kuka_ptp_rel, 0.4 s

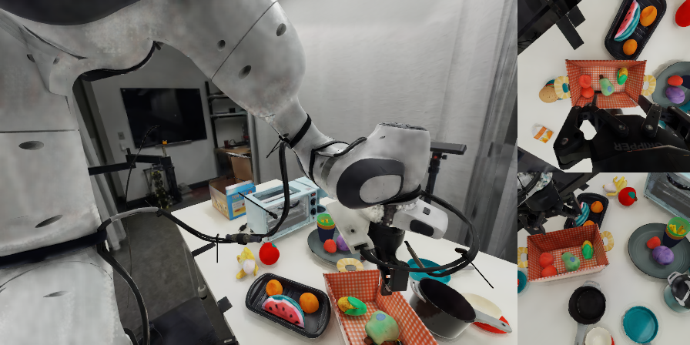R joints 4 4 -18 -134 11 140 14, 510 -109 207, 5 8 -99, 57 81 10, 88. Camera 110 -280 590, 52 80 -29, 82 -56 -9

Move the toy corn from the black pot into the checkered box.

PTP_REL {A1 0.11, A2 -2.34, A3 -1.33, A4 3.82, A5 -6.56, A6 -6.94, A7 3.53}
